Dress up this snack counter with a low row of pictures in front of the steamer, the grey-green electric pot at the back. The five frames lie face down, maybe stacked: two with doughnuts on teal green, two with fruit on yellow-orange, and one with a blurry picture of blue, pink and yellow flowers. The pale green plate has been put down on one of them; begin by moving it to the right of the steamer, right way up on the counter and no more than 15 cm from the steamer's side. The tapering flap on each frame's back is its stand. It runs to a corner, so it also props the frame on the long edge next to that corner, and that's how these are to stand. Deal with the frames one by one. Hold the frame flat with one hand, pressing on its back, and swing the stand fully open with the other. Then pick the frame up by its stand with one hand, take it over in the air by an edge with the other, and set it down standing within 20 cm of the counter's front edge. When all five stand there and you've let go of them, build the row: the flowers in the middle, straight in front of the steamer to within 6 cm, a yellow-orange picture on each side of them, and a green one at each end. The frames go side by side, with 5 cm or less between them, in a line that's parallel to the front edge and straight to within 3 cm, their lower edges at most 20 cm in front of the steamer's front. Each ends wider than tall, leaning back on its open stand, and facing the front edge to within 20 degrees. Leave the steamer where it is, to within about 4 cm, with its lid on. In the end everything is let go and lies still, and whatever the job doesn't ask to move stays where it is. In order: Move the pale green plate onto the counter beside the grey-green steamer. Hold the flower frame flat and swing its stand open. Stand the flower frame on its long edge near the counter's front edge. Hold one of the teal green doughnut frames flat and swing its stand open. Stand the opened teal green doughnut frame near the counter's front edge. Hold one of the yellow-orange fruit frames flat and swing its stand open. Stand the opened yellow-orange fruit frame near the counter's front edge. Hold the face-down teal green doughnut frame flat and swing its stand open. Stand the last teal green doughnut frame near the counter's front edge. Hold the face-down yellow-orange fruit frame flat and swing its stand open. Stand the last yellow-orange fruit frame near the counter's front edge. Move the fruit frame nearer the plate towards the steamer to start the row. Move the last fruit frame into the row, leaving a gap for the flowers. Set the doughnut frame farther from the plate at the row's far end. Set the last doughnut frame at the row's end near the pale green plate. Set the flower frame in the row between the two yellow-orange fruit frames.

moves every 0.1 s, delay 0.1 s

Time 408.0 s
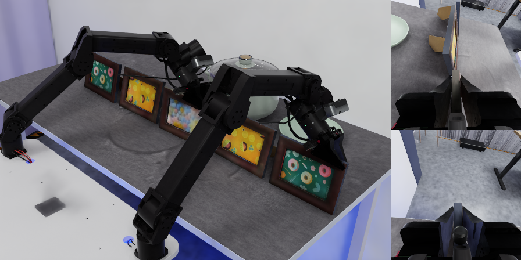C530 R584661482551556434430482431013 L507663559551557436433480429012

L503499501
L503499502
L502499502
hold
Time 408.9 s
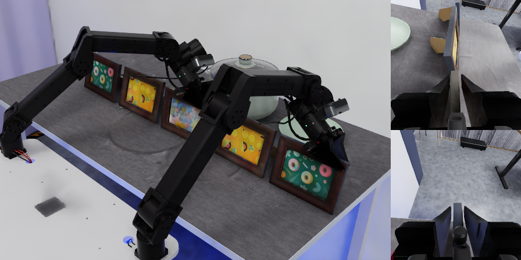C530 R585661483551557436430485431031 L508662559552557437432483429029

R497498496497499503520 L498501499499500501523
R498498497497499503507 L499500499500500501509
R499498498
R499498498
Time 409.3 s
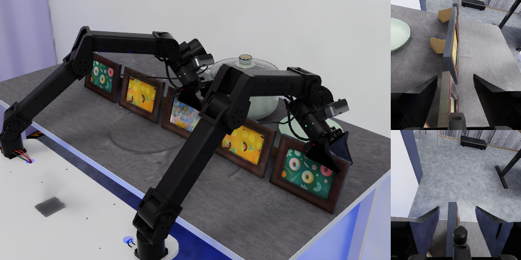C530 R584661483551557436430483430061 L508662559552557436432483429062

L499502500
L499502500
R498491503 L496490506
R496482507 L493477512
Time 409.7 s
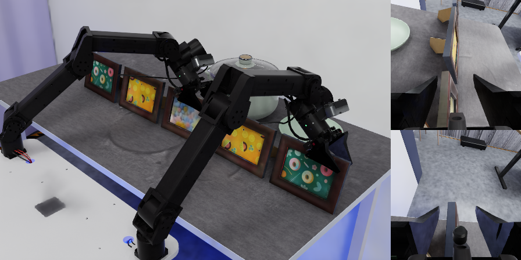C530 R584661482550557435431482430062 L508662559552557436432482429062

R491470507 L483461505
R485465504498501500500 L473456494
R480464493 L474459484
R477466483 L480466481
